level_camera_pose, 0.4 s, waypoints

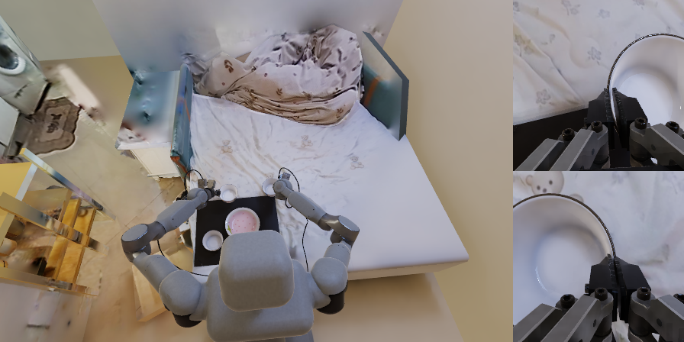R 117 1353 732, 4 90 44, 96 8 -26, 5. L -257 1339 704, 21 84 50, 98 -20 -9, 4. Camera 1455, -2 84 54, 100 2 0
R529838433504590544596508474005 L436835426521584550598480491004

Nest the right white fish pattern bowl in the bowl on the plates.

R523835426502590545596510475000 L453829392522584550598480491000
